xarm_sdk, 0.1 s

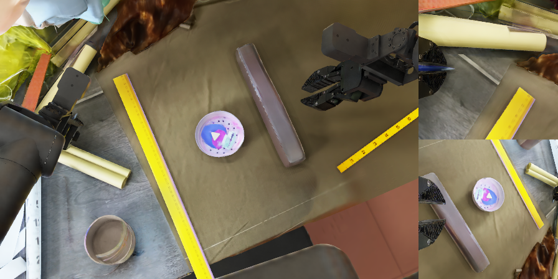R 357 -271 178, 18 50 -85, 85 -51 -11, 21. L 544 198 19, 32 -10 -94, -76 -63 -19, 8. Camera 154 30 1158, 20 -9 -98, -40 -92 0
right.set_servo_cartesian([356.6, -271.0, 177.8, -172.4, -31.1, 55.2])
right.set_gripper_position(171)
left.set_servo_cartesian([544.1, 198.3, 18.6, -168.5, -15.9, -53.5])
left.set_gripper_position(64)

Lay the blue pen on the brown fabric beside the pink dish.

right.set_servo_cartesian([356.6, -270.8, 177.9, -172.3, -31.0, 55.1])
right.set_gripper_position(180)
left.set_servo_cartesian([528.4, 194.6, 41.9, -168.6, -16.1, -53.6])
left.set_gripper_position(0)
